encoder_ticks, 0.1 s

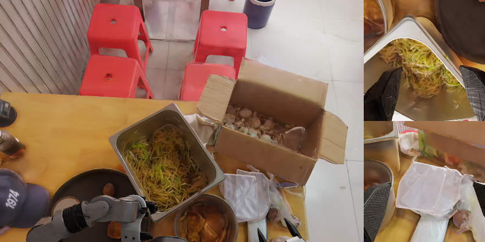R joints 22 -19 -67 -36 30 42 73, 167 -279 169, 89 37 -26, 37 -93 -5, 82. L joints -118 84 -82 -36 -14 -27 -79, 191 96 206, 21 -14 -97, 7 99 -13, 59. Camera 56 -10 1092, 42 1 -91, 6 -100 1
2298,1836,1282,1643,2389,2524,2883,82,701,3009,1116,1635,1894,1741,1148,59

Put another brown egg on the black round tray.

2298,1836,1282,1643,2389,2524,2883,82,726,2764,1184,1676,1842,1930,1180,59
